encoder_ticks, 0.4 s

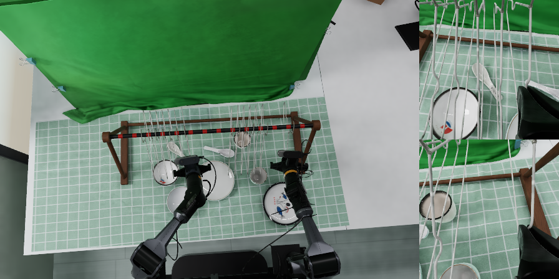R joints 7 88 -56 -27 21 33, 418 -285 159, 69 -8 -72, -10 -100 1, 2. L joints -40 101 -77 51 45 -76, 426 100 171, 72 9 -69, 12 -99 0, 2. Camera 165 41 1524, 24 -2 -97, -7 -100 0
2123,3051,1413,1741,2285,2425,2,1596,3203,1171,2627,2557,1180,2

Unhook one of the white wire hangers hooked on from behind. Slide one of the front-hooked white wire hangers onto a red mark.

2114,3041,1412,1879,2270,2246,0,1594,3198,1156,2612,2574,1197,0
